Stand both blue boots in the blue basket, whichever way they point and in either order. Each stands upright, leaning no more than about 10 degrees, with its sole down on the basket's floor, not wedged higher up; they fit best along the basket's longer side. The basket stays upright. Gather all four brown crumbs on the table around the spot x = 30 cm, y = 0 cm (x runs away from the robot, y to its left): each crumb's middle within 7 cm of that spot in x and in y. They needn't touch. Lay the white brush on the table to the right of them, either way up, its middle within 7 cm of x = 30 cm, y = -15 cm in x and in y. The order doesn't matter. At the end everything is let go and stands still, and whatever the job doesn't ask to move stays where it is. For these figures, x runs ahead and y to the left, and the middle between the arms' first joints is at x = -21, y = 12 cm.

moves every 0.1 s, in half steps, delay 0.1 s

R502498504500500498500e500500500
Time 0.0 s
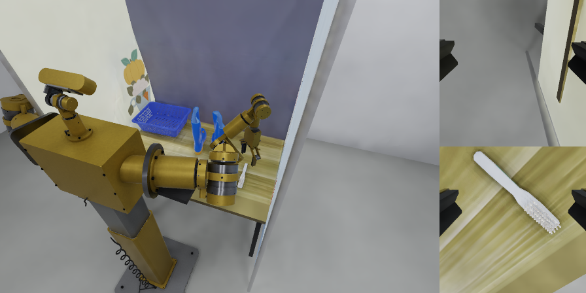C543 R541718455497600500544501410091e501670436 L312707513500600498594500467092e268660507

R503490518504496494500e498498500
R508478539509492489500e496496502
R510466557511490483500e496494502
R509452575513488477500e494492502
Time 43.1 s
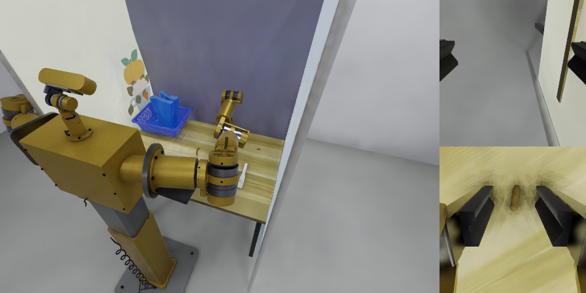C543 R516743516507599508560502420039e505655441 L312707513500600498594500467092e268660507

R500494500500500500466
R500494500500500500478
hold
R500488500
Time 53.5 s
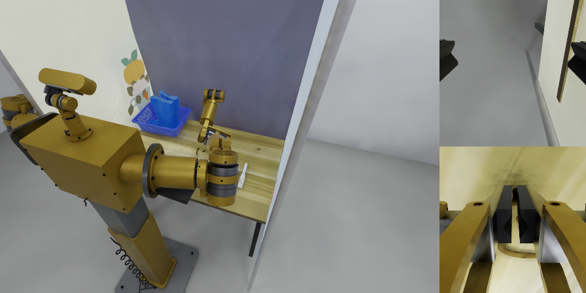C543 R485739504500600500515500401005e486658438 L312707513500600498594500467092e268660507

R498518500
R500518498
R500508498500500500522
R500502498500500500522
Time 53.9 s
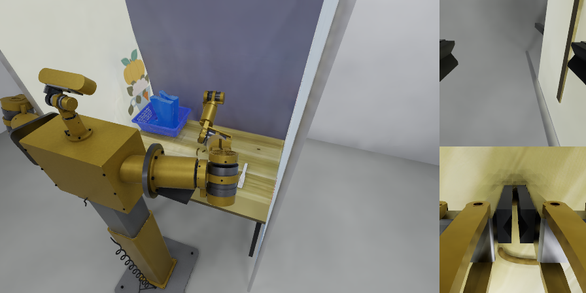C543 R485742504500600500516500401008e486659438 L312707513500600498594500467092e268660507

R500502500500500500515
hold
hold
hold
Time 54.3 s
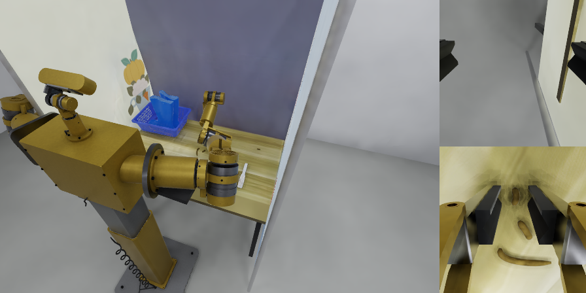C543 R485742504500600500515500401025e486659438 L312707513500600498594500467092e268660507

hold
R500488500500500500515
R500476500500500500515
R500472502500500498510e514494505
R500470502e516494505
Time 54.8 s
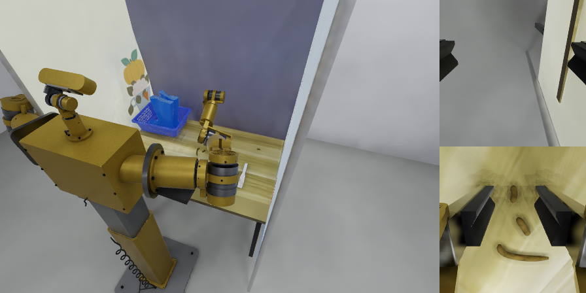C543 R484740504500600500515500401039e486659438 L312707513500600498594500467092e268660507

R510470503
R504480502
R500492502
hold
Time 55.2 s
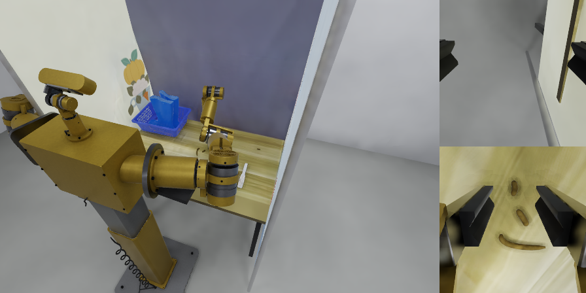C543 R485735504500600500516500401040e488657439 L312707513500600498594500467092e268660507

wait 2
R537502510502504498500e514502503
R630508528504516494500e549496511
R736514533507528488500e589486518
R804512517505534484500e615478517
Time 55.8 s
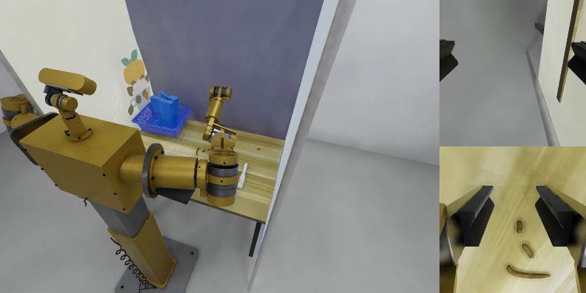C543 R504736508504600502509502400040e495656440 L312707513500600498594500467092e268660507

R811504487505536484500e624468512
R763494466505528488500e606474501
R668496466502518492500e572480499
R565496484500508498500e532490498
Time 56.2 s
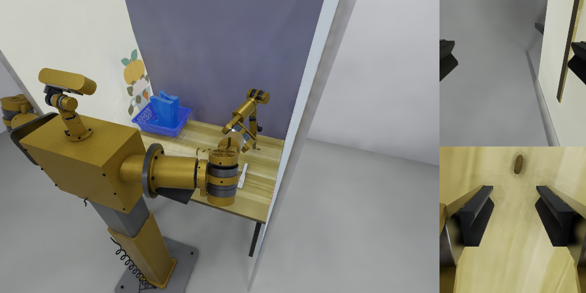C543 R562737505516599504488505401040e516652442 L312707513500600498594500467092e268660507

R510500497
hold
hold
hold
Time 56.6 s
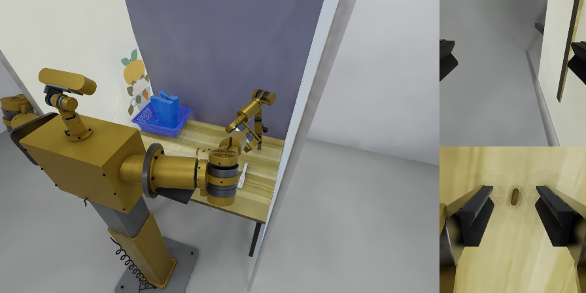C543 R566737504516599503487505401040e519650442 L312707513500600498594500467092e268660507

R500512500
R500522500502500504500
R498526500502500506500
R500524498
R500520498502500504500
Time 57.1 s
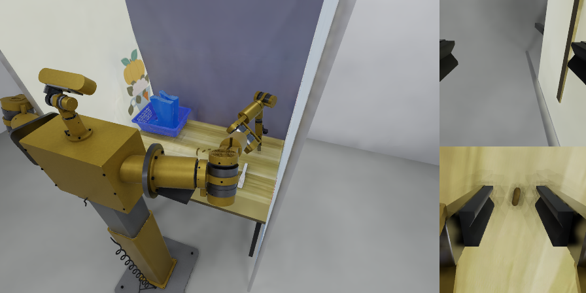C543 R566740505514599504487506401040e521651441 L312707513500600498594500467092e268660507

R500514498
R502510498
R500502500498500500466
R500494500498500500466
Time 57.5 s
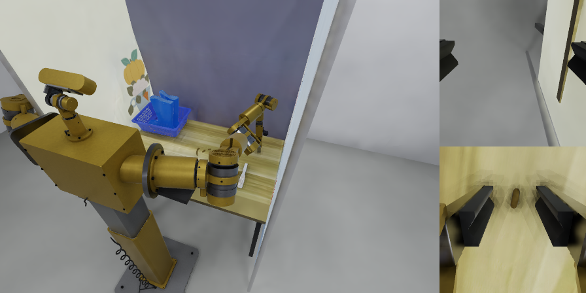C543 R566743505512599505486506401034e521653441 L312707513500600498594500467092e268660507

R502492502502500500477
Re494508500
R500490500
R496478500
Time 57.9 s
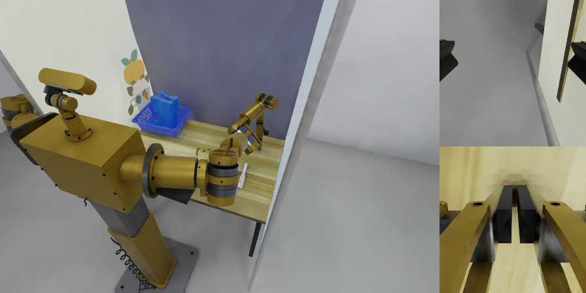C543 R567742505512599505486507401005e522652441 L312707513500600498594500467092e268660507

R498474500
R500472502
R500472502
R500480502
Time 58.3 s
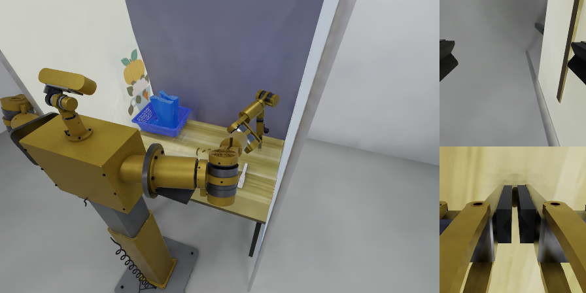C543 R566737504512599505486506401005e521650442 L312707513500600498594500467092e268660507

R500492502
R500498502500500500507
hold
hold
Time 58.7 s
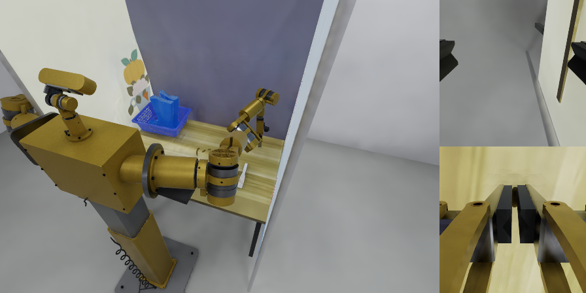C543 R566735505512599505486506401005e521649442 L312707513500600498594500467092e268660507

hold
hold
R490500501498496500500e494502500
R466502504496480498500e482512499
R433504510496462498500e464530498
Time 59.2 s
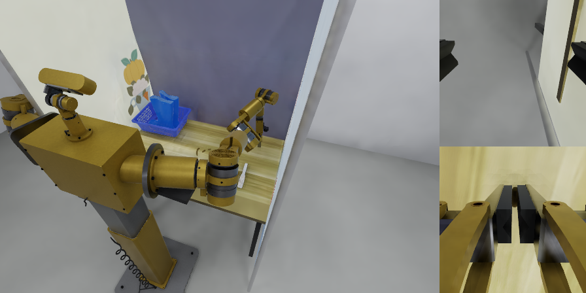C543 R565735505512599504490506401005e520650442 L312707513500600498594500467092e268660507

R395508513494444500500e452538495
R363512511492430499500e446542491
R337512504490418501500e439548486
R316514490490408501500e435548482
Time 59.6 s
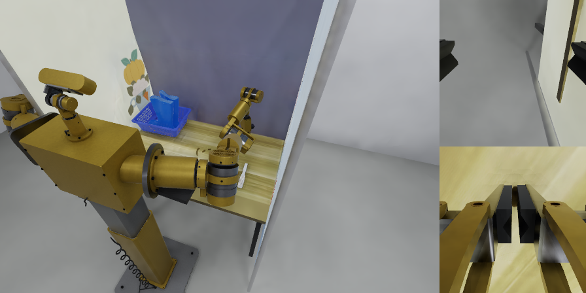C543 R540735508510599505536501407005e510658440 L312707513500600498594500467092e268660507

R303514478492406503500e433552476
R302514460492406505500e438548474
R319512447492412505500e446542473
R347510442494424506500e453534475
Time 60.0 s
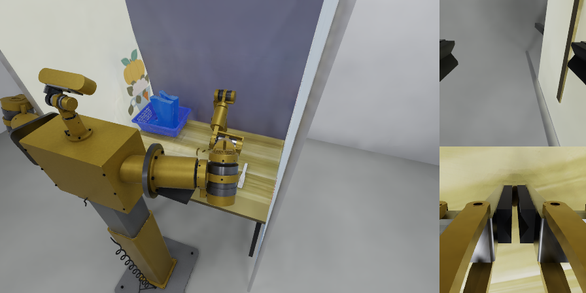C543 R499738501504600503589498454005e498667436 L312707513500600498594500467092e268660507

R385506449496442504500e465526480
R432504466498466502500e479514487
R475502486498488500500e492504496
R494502498
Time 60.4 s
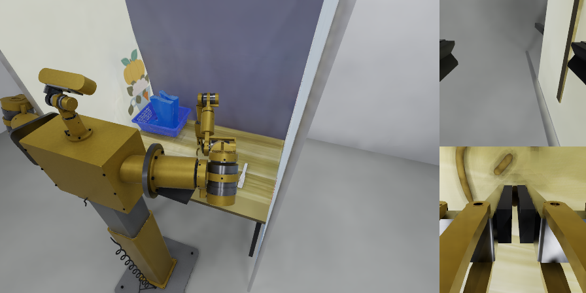C543 R478739492501600501599499489005e491672432 L312707513500600498594500467092e268660507

hold
hold
hold
R500508502
R500518500
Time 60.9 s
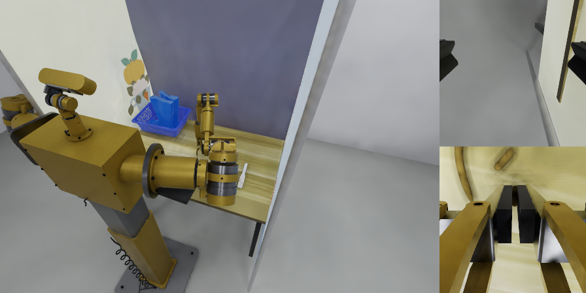C543 R478739492501600500599499489005e491672432 L312707513500600498594500467092e268660507

R500520498
R500516498
R500508498500500500522
R500502498500500500522
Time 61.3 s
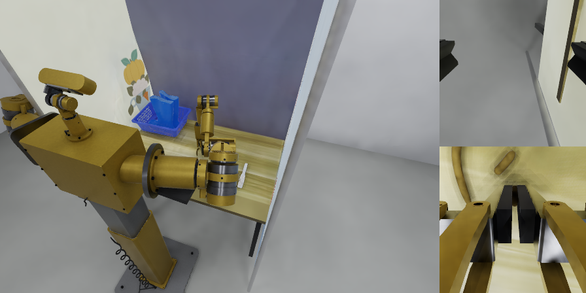C543 R477742492501600500599499490008e491673432 L312707513500600498594500467092e268660507

R500502500500500502515
hold
hold
hold
